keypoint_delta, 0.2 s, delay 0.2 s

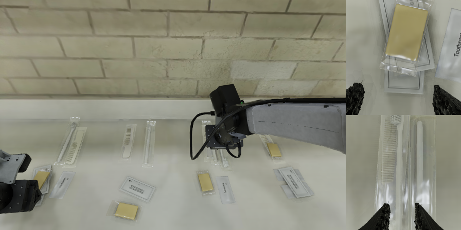R 159 497 400, 1 90 44, 100 -1 2, 27. L -364 509 219, -6 92 40, 99 2 11, 67. Camera 548, 2 69 73, 100 -3 0

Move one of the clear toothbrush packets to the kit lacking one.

R495507503503499502494500502 L500501502513492509503497514
